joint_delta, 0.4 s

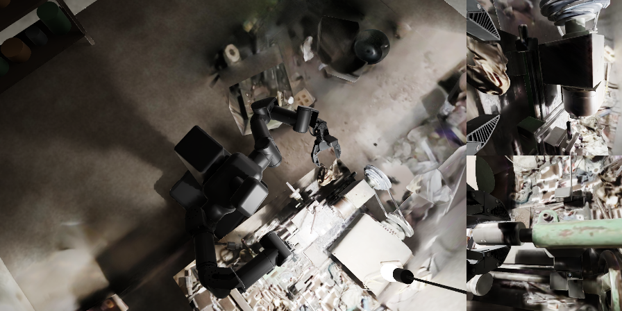R joints -134 -31 105 -115 72 -68 2, 407 -33 259, 32 20 -93, -94 17 -29, 41. L joints 42 30 82 -149 40 66 -61, 272 436 239, 75 -32 -58, -40 -92 -1, 108. Camera 129 -157 1828, -16 18 -97, 74 68 0

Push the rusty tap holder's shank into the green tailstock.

R493509499511497488494524
